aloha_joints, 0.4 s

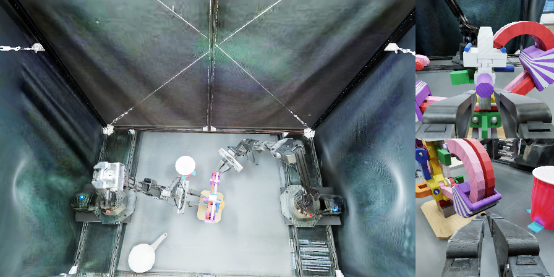R joints -49 37 17 -96 -88 36, 143 -44 89, -71 70 -10, 70 71 -1, 0. L joints 6 14 57 14 -71 -4, -1 22 135, -13 -99 -2, -99 13 0, 19. Camera -219 16 1240, 44 -1 -90, 1 -100 1
[0.111, 0.241, 0.987, 0.250, -1.242, -0.062, 0.32, -0.850, 0.652, 0.297, -1.668, -1.532, 0.625, 0.00]

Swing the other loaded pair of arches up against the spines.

[0.111, 0.241, 0.987, 0.250, -1.242, -0.062, 0.13, -0.836, 0.558, 0.325, -1.662, -1.538, 0.686, 0.00]
